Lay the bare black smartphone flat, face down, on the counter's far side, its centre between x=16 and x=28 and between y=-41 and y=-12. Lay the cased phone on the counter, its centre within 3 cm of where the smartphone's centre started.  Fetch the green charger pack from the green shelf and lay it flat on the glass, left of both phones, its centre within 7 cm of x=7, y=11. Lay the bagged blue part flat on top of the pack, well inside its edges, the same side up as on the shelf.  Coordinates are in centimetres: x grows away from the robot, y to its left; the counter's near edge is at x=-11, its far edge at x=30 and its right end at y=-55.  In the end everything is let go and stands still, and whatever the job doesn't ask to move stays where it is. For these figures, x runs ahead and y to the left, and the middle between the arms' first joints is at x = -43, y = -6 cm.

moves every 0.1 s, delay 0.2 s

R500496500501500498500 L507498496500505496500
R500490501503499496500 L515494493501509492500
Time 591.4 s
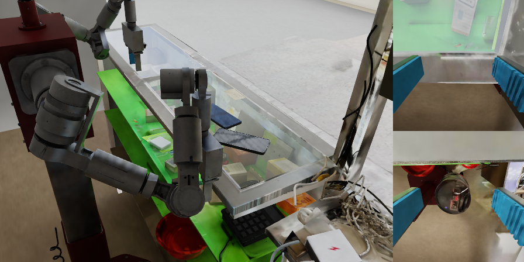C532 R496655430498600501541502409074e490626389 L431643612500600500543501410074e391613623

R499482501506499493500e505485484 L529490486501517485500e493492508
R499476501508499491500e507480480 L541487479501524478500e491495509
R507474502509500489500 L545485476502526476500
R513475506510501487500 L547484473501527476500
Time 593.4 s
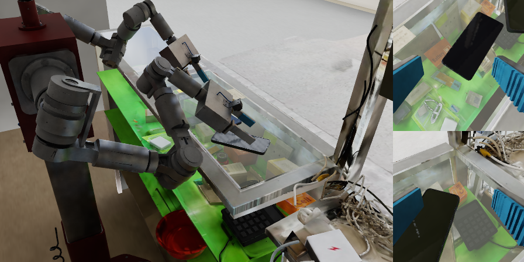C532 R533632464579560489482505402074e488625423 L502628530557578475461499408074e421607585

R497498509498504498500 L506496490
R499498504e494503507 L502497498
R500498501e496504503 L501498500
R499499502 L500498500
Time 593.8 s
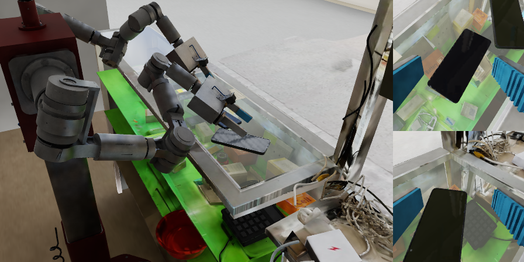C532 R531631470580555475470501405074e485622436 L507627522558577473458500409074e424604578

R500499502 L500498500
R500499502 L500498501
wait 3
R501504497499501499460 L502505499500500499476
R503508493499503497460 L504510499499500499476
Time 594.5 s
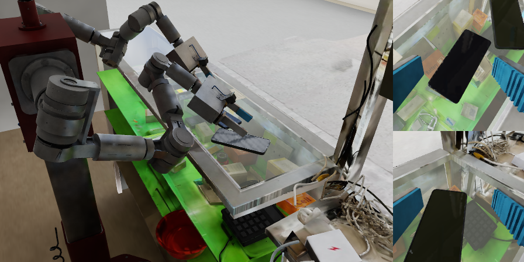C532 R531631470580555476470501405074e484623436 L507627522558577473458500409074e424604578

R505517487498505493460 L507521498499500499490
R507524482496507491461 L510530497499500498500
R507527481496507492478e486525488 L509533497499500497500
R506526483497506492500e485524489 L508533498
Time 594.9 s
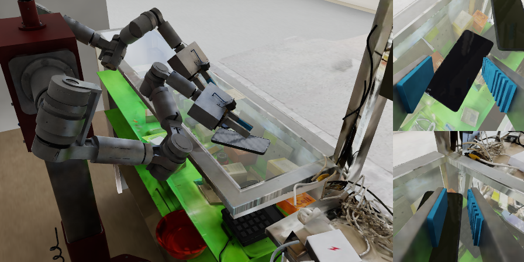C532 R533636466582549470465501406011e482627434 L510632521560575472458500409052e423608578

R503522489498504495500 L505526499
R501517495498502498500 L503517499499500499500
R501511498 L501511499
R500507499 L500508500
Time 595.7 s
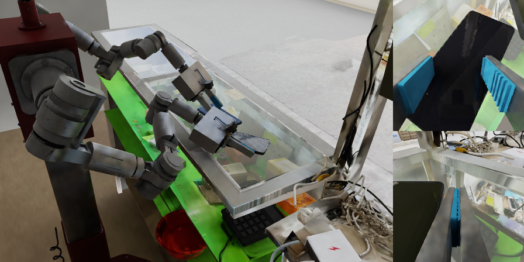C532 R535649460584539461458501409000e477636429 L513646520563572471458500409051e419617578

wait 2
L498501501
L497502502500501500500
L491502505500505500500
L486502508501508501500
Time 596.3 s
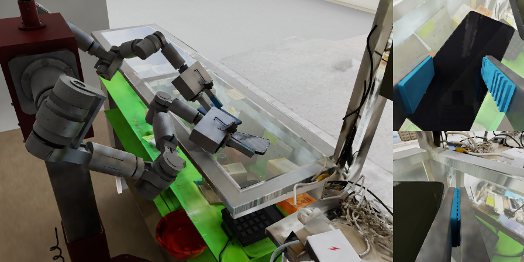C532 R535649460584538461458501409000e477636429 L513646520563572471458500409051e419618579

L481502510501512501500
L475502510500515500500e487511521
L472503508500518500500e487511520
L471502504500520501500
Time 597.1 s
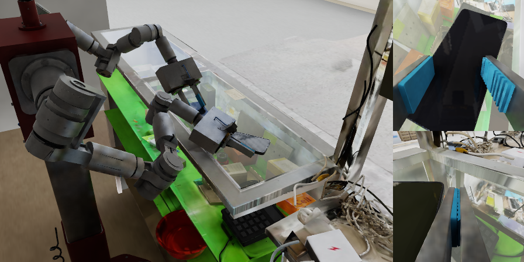C532 R535649460584538461458501409000e477636429 L494646524544572446422500437051e412621594

L472502495501522501500
L500500500500500500500
L500500500500500500500
L487507499503512499500
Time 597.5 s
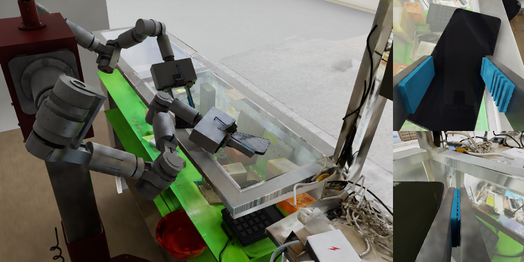C532 R535649460584538461458501409000e477636429 L486646522531572438410500456051e412618597

L494500500501504500500
L499499501
L500499501
hold
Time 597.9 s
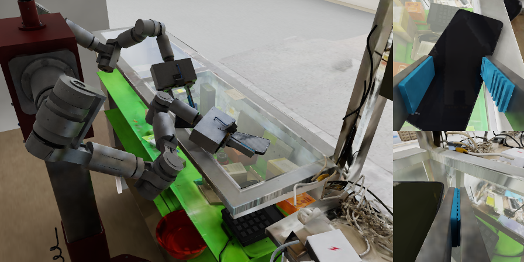C532 R535649460584538461458501409000e477636429 L485646522529572437409502460050e412617598

hold
hold
L499501500
L498502500500501500500
L494502500500504500500
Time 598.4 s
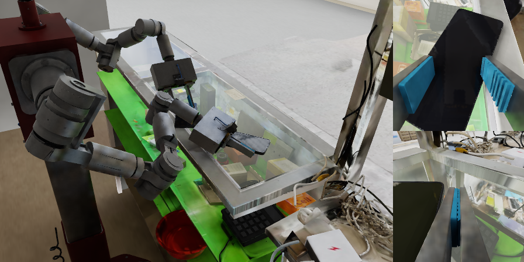C532 R535649460584538461458501409000e477636429 L485646522529572437408502460050e412617598

L490502499500505500500
L484502499500508500500
L479502498500511500500
L476502498500511501500
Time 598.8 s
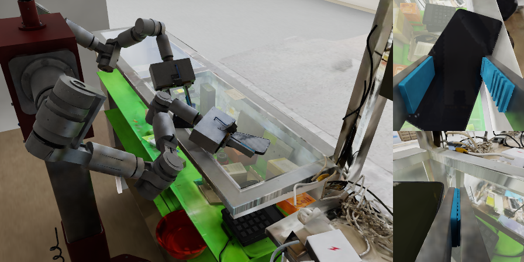C532 R535649460584538461458501409000e477636429 L482646522525572435406502465050e412617599

L474501498500513500500
L477501498500512500500
L480502499501509500500
L487501499501506500500
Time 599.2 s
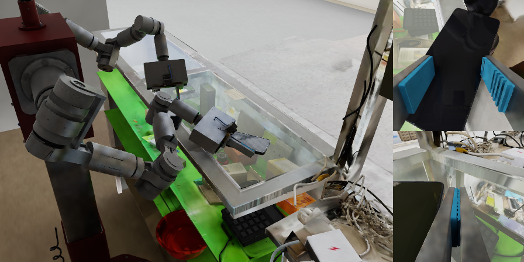C532 R535649460584538461458501409000e477636429 L472646521514572432402502482050e411618600

L491502500501505500500e500503497
L495502500e500504497
L498501500
hold
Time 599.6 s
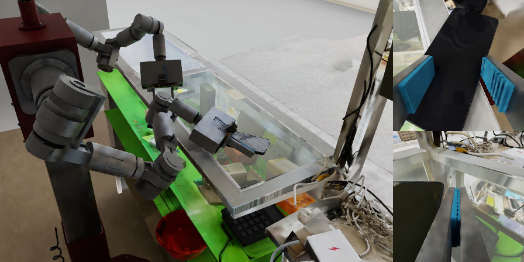C532 R535649460584538461458501409000e477636429 L467646521508572431401502490050e410618600

hold
L499502501
L499502501
R500499500 L499498500
R500498500 L499495500
R502498504500499500500 L499489504500499500500
R504497507500498499500 L498483507499497500500
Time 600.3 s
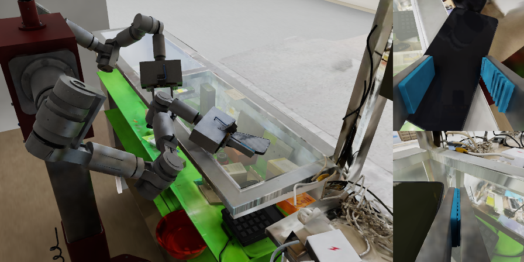C532 R535649460584538461458501409000e477636429 L467646521508573432400502491050e410618601

R509498516500492499500 L496480518498493500500
R514499523500486500500 L493479527497490500500
R517499528500480500500 L491479534497487500500
R518499534500476500500 L490478539497486500500
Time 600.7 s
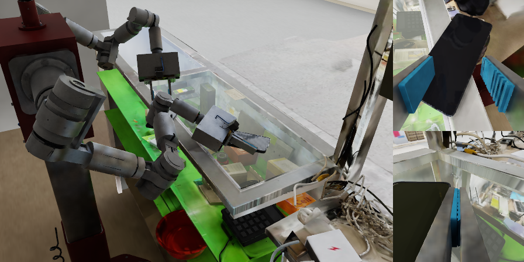C532 R538648465587538468465501406000e478635427 L465639526512572431401502484050e407617605

R515499536500475500500 L491480537497487500500
R512499536500475500500 L491481534497487499500
R508500538500475500500 L493486525497490499500
R504500539501475500500e506499474 L496492516498494500500
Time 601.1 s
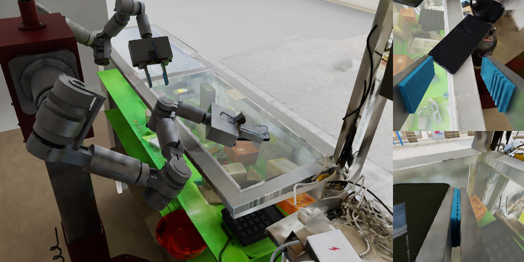C532 R544648480592538501501501400000e483634418 L461630542526568432406501465050e398616616

R500500539501475500500e505499475 L498496507
R497500538500475500500 L500499502
R493500536500475500500
R490499536500475500500
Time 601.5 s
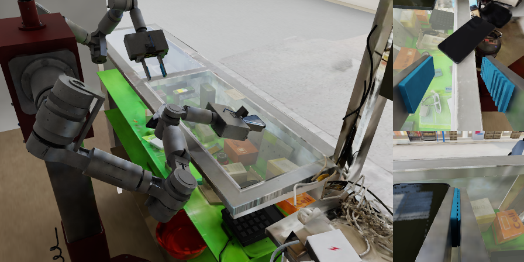C532 R546648496585538536538502408000e486633407 L460627548532567433409501458050e392616621

R486499536500475499500
R482499535500475500500e504494488
R478500532500475500500e504494490
R477499530501476500500
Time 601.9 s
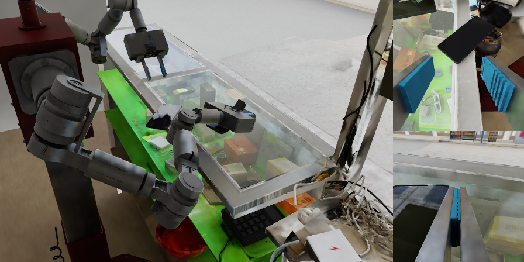C532 R541648512566538565570501429000e490628399 L460627548532567433409501458050e392616621

R480498523500480500500
R483496518500484500500
R494492509500491500500e505491500
R503488501500496500500e502495499
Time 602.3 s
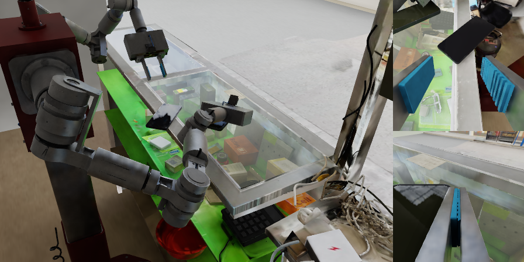C532 R532648523541538583590501455000e493623396 L460627548532567433409500458050e392616621

R504490499
R505490498
R503495499
Re498504500
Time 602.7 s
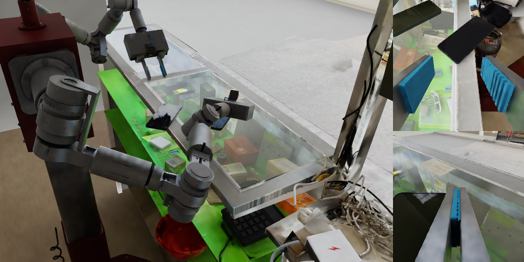C532 R532644525535538585592502461000e494620396 L460627548532567433409500458050e392616621

Re498505501
hold
hold
hold
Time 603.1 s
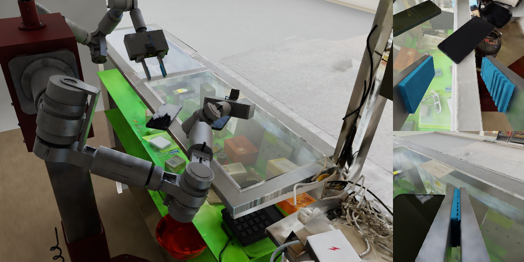C532 R532643524535539585593501462000e494620396 L460627548532567433409500458050e392616621

R493498496503501501540
R487496493504502503540
R473494486507503505520
R463490480511505506500e466544480
R457491476513506508500e455549480
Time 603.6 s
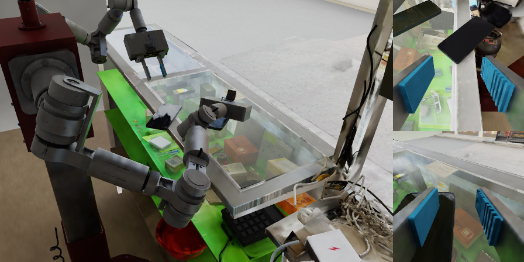C532 R527641522535535587592506460039e490625393 L460627548532567433409500458050e392616621

R456491474513506509500
R455490475513506508500
R454490475514506508500
R453491475514506509500
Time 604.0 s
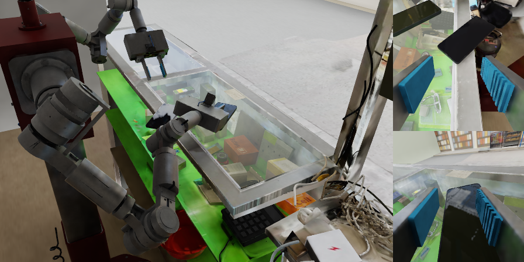C532 R509636513540522589586524456039e472642385 L460627548532567433409500458050e392616621

R454491474514506510500
R454497474515503517500
R455506474515501523500
R456513474517499530500
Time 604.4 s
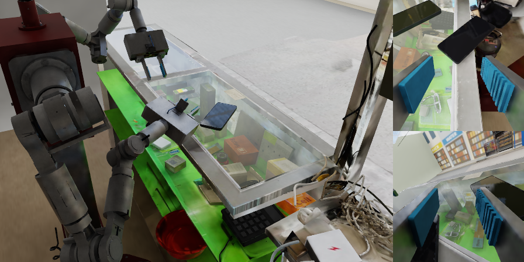C532 R488632503544509589577547457039e441654379 L460627548532567433409500458050e392616621

R457520474519497535500e420473470
R463524480517496536500
R469526487515495536500
R479525496513494531500
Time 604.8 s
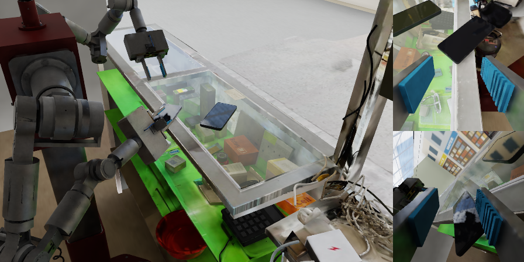C532 R469636493539503592547585477039e411648368 L460627548532567433409500458050e392616621

R487526503511493527500
R493519505507495518500
R497511504504497511500
R499505502502499505500
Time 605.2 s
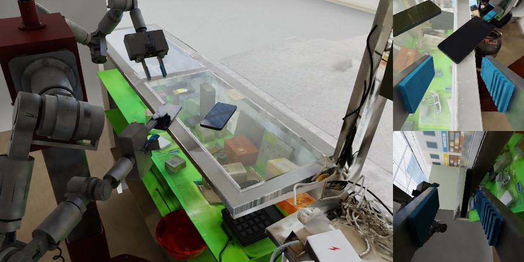C532 R461647491530501595507600497039e407644362 L460627548532567433409500458050e392616621

hold
hold
hold
hold
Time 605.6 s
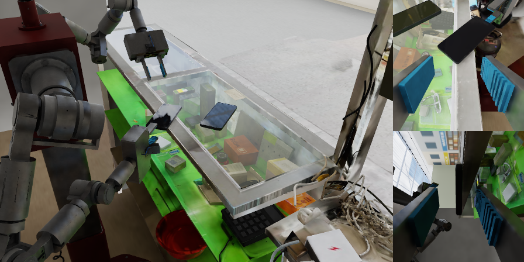C532 R461648492528500596499600500039e409645362 L460627548532567433409500458050e392616621

R500500503
R501500506
R502501512
R503500517501499500500
R503499519
R503500519
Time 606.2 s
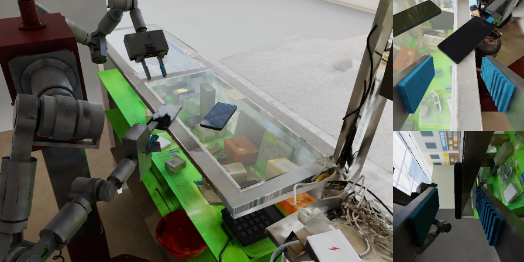C532 R461648496528500596500600500039e409647366 L460627548532567433409500458050e392616621

R503500513
R502499508
R501500504
hold
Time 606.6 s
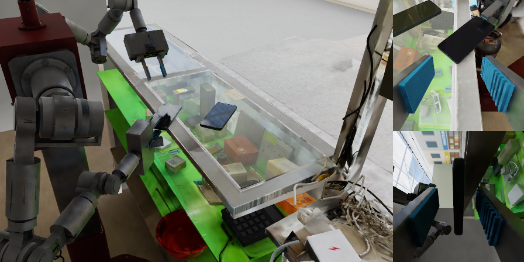C532 R463648502528499596500600501039e412651371 L460627548532567433409500458050e392616621

hold
hold
hold
R500500500500500500460
R500500500500500500460
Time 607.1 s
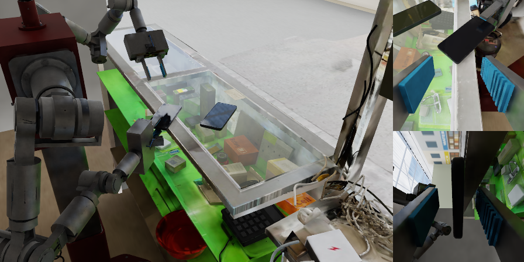C532 R463648503528499596500600501039e412651372 L460627548532567433409500458050e392616621

R500500500500500500484
R500500500500500500491
R500500500500500500491
R500500500500500500491
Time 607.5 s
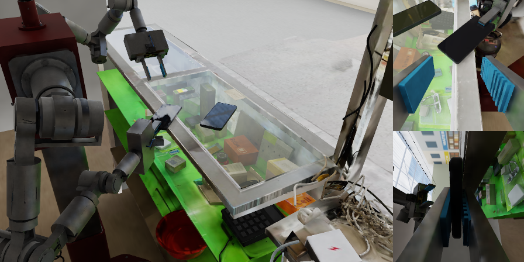C532 R463649503528499596500600501009e412651372 L460627548532567433409500458050e392616621

R501495500
R502490501
R503480502
R504472502
R509470502501501506491
R513472503502501512491
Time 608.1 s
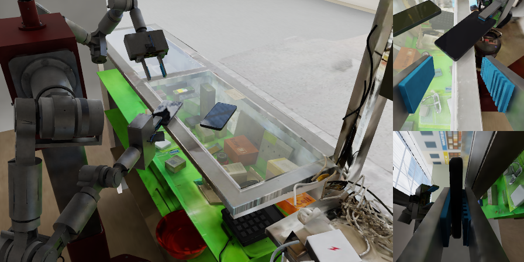C532 R464643503528500596499600500009e414652373 L460627548532567433409500458050e392616621

R522475504505502524491
R530480504508504534491
R534482504509505539491
R534485505509505542491
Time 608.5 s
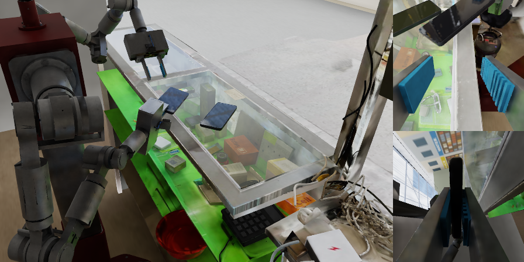C532 R471632505530503595471596506009e420656381 L460627548532567433409500458050e392616621

R535484505509505543491
R536483504509505542491
R537484504509505542491
R537485503509505542491
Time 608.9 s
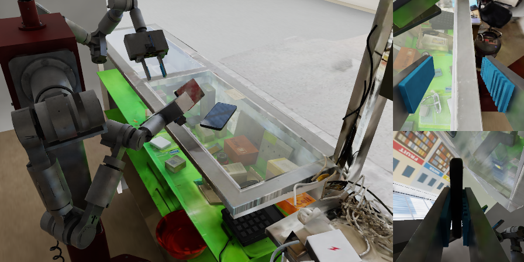C532 R487626506534511593421557522009e428660401 L460627548532567433409500458050e392616621

R540492497510507541491
R545496493510509541491e538490518
R549502488510511541491e540490507
R552506485509512541491
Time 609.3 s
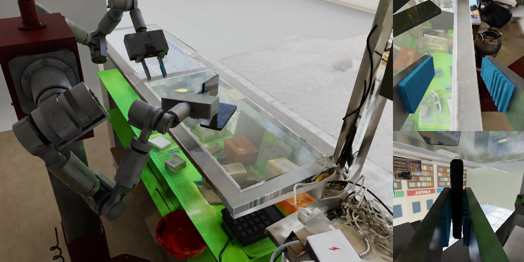C532 R505622505535519592407493536009e442658419 L460627548532567433409500458050e392616621

R553507484509512541491
R552507485510512541491
R551506484510513541491e538481502
R552507484509512541491e541478498
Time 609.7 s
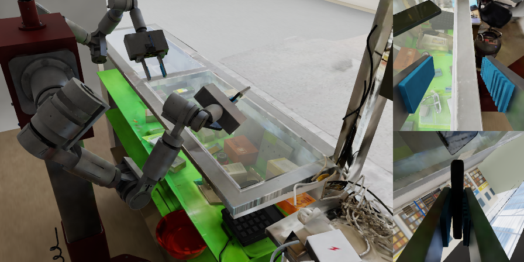C532 R528626499536529589439435546009e458652423 L460627548532567433409500458050e392616621

R548508485508511537491
R544506486508511533491
R531507492506507523491
R520509495504504513491
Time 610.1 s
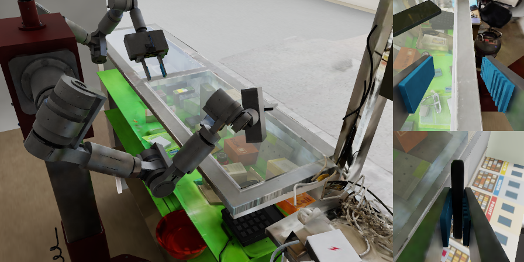C532 R549631492533538587496409541009e473644424 L460627548532567433409500458050e392616621

R509510499502502505491
R503511501
R501509501e500503493
R501505501e501501493
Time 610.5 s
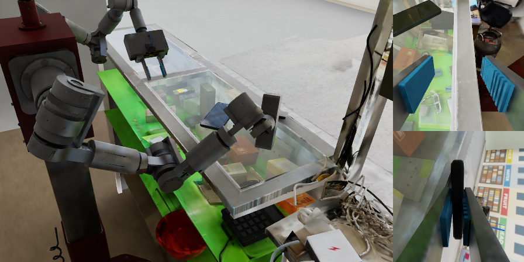C532 R556636490531539587514408536009e478640424 L460627548532567433409500458050e392616621

R501502500
hold
hold
hold
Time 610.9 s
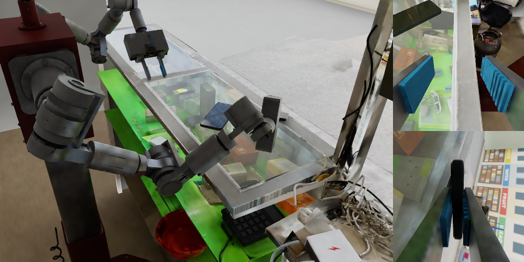C532 R556637490532538587514407535009e477641422 L460627548532567433409500458050e392616621

R500501500499500501540
R500502500499499501540
R501502500498499501540
R501503500497500501525
R500503500496500501512
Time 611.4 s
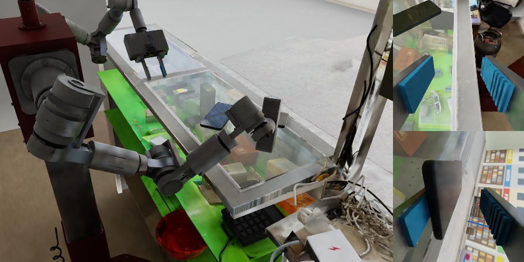C532 R556638490531539587515408537055e478640422 L460627548532567433409500458050e392616621

R500503500496500502500
R500503499496500502500
R500504499495500501500
R499504498493500502500
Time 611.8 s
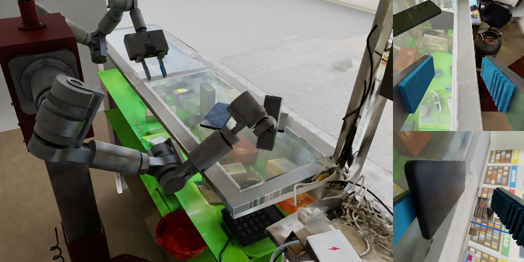C532 R556639490530544585516410541073e480639422 L460627548532567433409500458050e392616621

R499503497492500503500e510491494
R499502496491500503500e512489494
R499503494490500503500
R499503494490500503500
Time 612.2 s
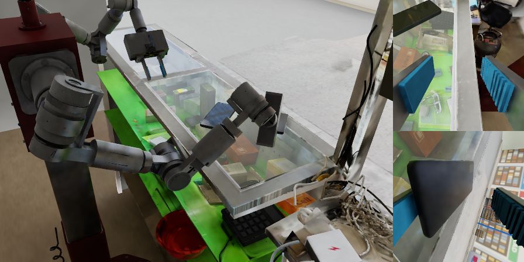C532 R556640489528554579519416550073e483636422 L460627548532567433409500458050e392616621

R498502493490500503500
R497498490492500503500
R496495487495500502500
R494488481499500500500
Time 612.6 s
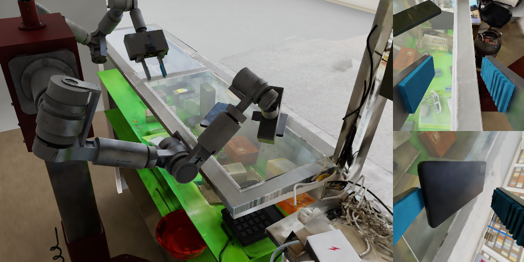C532 R555641486525566571523425562073e487631421 L460627548532567433409500458050e392616621

R492482475503500499500
R490479469508500498500e499511474
R489476465512500496500e495516469
R489478463513501495500
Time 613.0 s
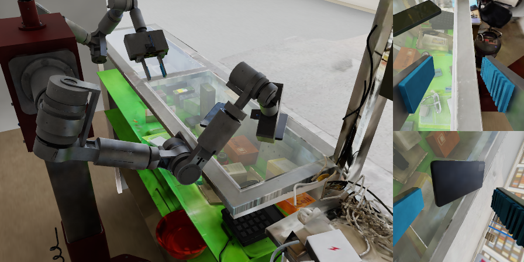C532 R552634478525565572522424561073e488630418 L460627548532567433409500458050e392616621

R488480463514501496500
R491486473511500497500
R495492482507500498500
R497497492503500499500
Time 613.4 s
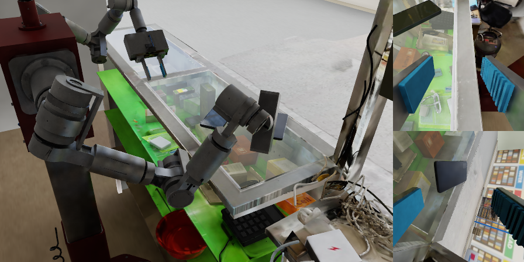C532 R547625463529547583517412544073e485637407 L460627548532567433409500458050e392616621

hold
hold
hold
L492500502496500501500
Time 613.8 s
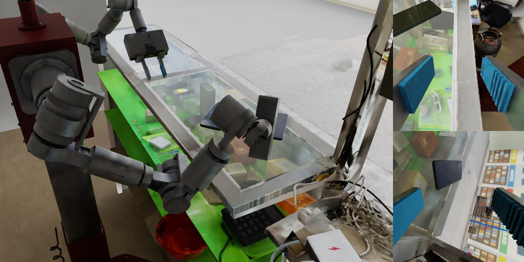C532 R546623460530543585516410540073e483639405 L460627548532567433409500458050e391617621

L484501503492500502500
L469504505483500503500
L456505508476500504500
L451509510475499504500
L449511511475498504500
